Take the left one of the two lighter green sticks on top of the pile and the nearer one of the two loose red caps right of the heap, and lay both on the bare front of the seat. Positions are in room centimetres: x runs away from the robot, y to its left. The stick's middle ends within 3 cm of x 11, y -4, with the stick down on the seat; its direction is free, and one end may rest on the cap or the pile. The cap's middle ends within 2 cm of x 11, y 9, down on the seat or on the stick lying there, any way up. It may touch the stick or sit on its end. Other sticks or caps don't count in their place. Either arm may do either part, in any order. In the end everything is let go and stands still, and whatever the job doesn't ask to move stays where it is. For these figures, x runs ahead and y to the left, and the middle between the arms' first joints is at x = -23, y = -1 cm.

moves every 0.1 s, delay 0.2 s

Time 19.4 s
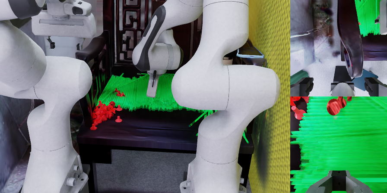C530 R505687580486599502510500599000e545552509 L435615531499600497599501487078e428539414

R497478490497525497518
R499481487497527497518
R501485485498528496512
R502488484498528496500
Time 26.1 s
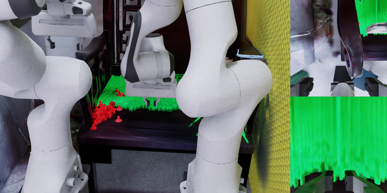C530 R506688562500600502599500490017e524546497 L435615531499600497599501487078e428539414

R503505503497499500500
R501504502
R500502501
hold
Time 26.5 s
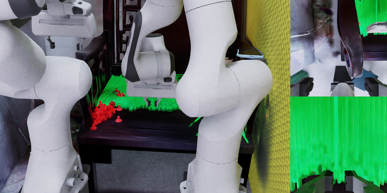C530 R507689563501600500599499489017e524547498 L435615531499600497599501487078e428539414

hold
hold
hold
hold
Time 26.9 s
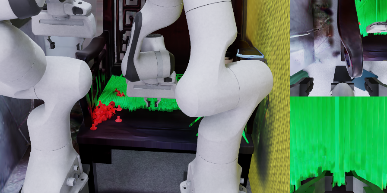C530 R507690563500600499600499490017e524547499 L435615531499600497599501487078e428539414

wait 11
R502499499
R503499499
R503500499
R502500499
R502500502
R501500505
R501500507
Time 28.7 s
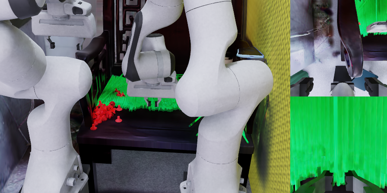C530 R508690563500600499599500490017e525547499 L435615531499600497599501487078e428539414

R501500510
R501500509
R501501508
R500502506
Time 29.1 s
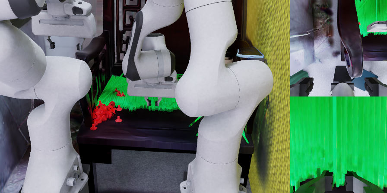C530 R508689564500600499599500490017e525547499 L435615531499600497599501487078e428539414

R500502505
R500503505
R500503505
R500503504
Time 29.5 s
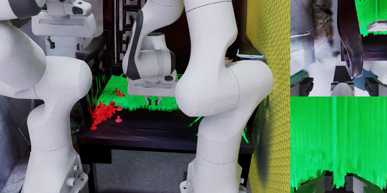C530 R508689565500600499599500490017e525547499 L435615531499600497599501487078e428539414

R500503503
R500504502
R500504501
R500503501
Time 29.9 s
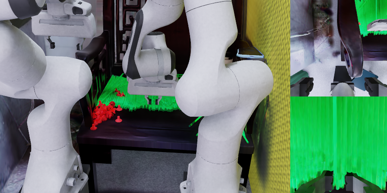C530 R508689566500600499599500490017e525547499 L435615531499600497599501487078e428539414

hold
hold
hold
hold
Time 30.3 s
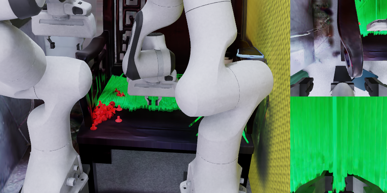C530 R508690566500600498600500490017e525548500 L435615531499600497599501487078e428539414

hold
R499499500
R498499500
R498499501
R498499501
R499500502
R499500502
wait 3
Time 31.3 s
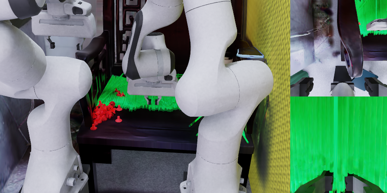C530 R508689567500600499600500490017e525548500 L435615531499600497599501487078e428539414

hold
R498501500500500499495
R496501500500500499495
R496500500500501500495
R497500499500501500495
R497489498500501500495
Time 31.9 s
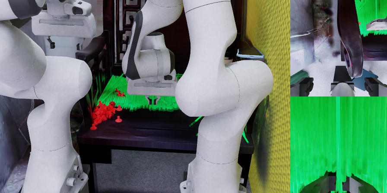C530 R508690567500600499600499491009e525548500 L435615531499600497599501487078e428539414

R497477496500501500496
R499465491
R500455486
R500461484500502500507
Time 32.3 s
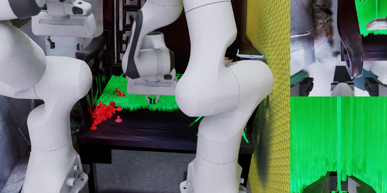C530 R507688567500600499600499492005e525547499 L435615531499600497599501487078e428539414

R500472484
R500484485
R500492487
R500496488
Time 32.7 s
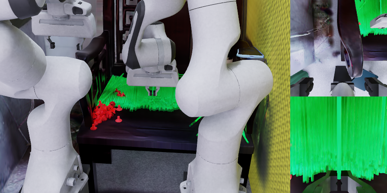C530 R507679567500600499600500492005e527542494 L435615531499600497599501487078e428539414

R499496490
R499495492
R499495495
R500496497
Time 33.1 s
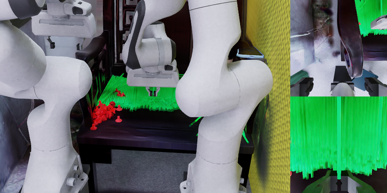C530 R508679565501600498600499491005e527541493 L435615531499600497599501487078e428539414

R501498499
hold
hold
R500502502
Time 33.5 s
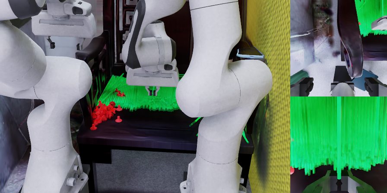C530 R507677563500600498599499490005e528540491 L435615531499600497599501487078e428539414

R499502502
R499502502
R499502502
R499502502
R499502502
R499502502
R499502502
R499502502
R499502502
R499501502
R499501502
R499501502
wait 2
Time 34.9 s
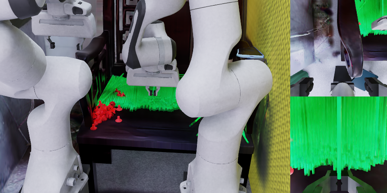C530 R508677564501600499599499490005e528540491 L435615531499600497599501487078e428539414

hold
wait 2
R505500490500493500500
R511500480500486500500
R516501470500478500500
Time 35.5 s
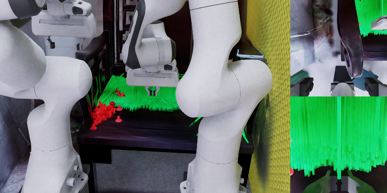C530 R507678564501600499600499490005e528540492 L435615531499600497599501487078e428539414

R522499462500474501500
R524496457500473501500
R526493455500472501500
R525491455500472502500
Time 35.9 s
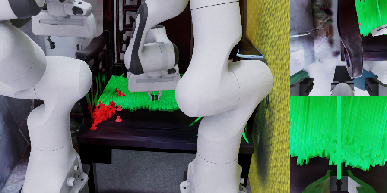C530 R510680558502600499599498510005e529539491 L435615531499600497599501487078e428539414

R525491455501471502500
R525491455501471502500
R525492455501471501500
R525492455501471501500
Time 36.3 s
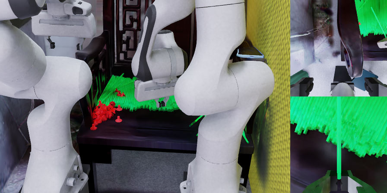C530 R516681547501600499593499537005e533536487 L435615531499600497599501487078e428539414

R525493455501471501500
R525495455501471501500
R525498456501471501500
R523508460500474500500
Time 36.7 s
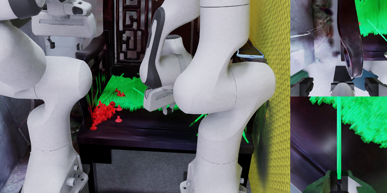C530 R521681536501600500579500561005e537534484 L435615531499600497599501487078e428539414

R520518465500477500500
R515526475500485500500
R511533484500491500500
R508528491500495500500
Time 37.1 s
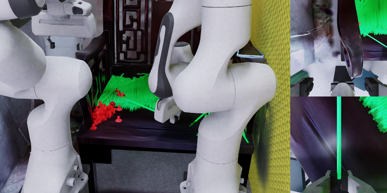C530 R526684526500600500562500579005e539533484 L435615531499600497599501487078e428539414

R505522494499496500500
R504514498499497499500
R504508501
R504504502500498499517
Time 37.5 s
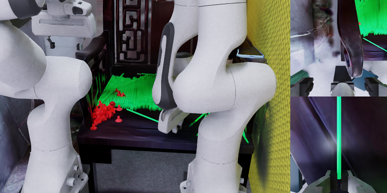C530 R528691522499600500558500581005e537538492 L435615531499600497599501487078e428539414

R504502501500498499517
R504501500500498499511
R505501499
R505501499
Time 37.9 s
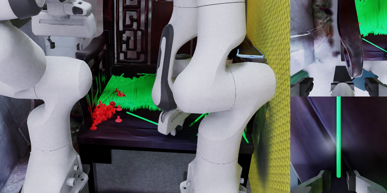C530 R528692523499600500558500581023e537539493 L435615531499600497599501487078e428539414

R504501498
R503501498
hold
R500491499
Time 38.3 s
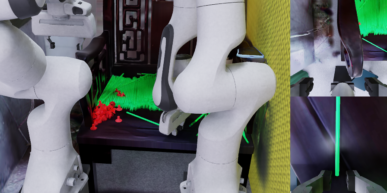C530 R528692523500600500557500582022e536540494 L435615531499600497599501487078e428539414

R500481499
R500466499
R501452498
R501441496
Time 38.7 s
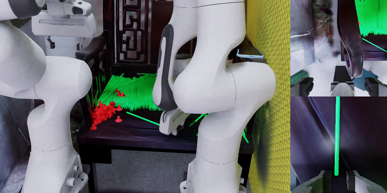C530 R528691523500600500556500583022e537538492 L435615531499600497599501487078e428539414

R504436495
R508450493
R509466491
R508481490
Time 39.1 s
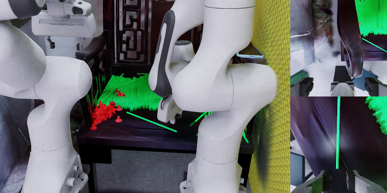C530 R527679525499600500556500583022e541531478 L435615531499600497599501487078e428539414

R508491490
R507495492
R506496494
R505496496
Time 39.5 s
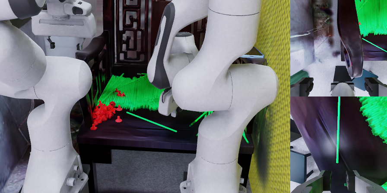C530 R527673524500600502556499583022e542527467 L435615531499600497599501487078e428539414

R503496498
R501497499
hold
hold
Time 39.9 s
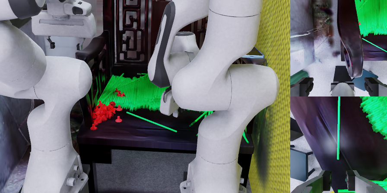C530 R529673522500600500557500582022e542527466 L435615531499600497599501487078e428539414

hold
hold
hold
hold
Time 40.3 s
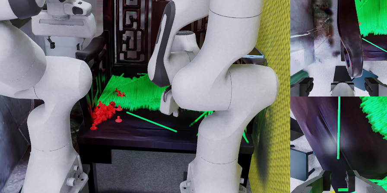C530 R529672522500600500557500582022e542526464 L435615531499600497599501487078e428539414

hold
hold
hold
hold
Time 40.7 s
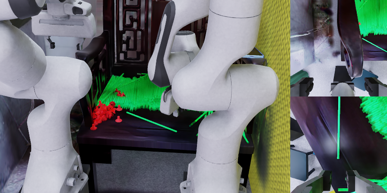C530 R529672522500600500557500582022e542526464 L435615531499600497599501487078e428539414

hold
hold
hold
hold
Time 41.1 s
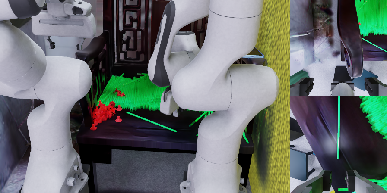C530 R529672522500600500557500582022e542526464 L435615531499600497599501487078e428539414

hold
hold
hold
hold
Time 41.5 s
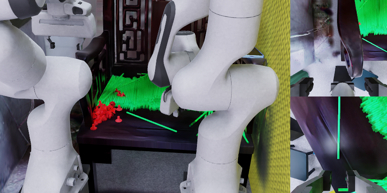C530 R529672522500600500557500582022e542526465 L435615531499600497599501487078e428539414

done
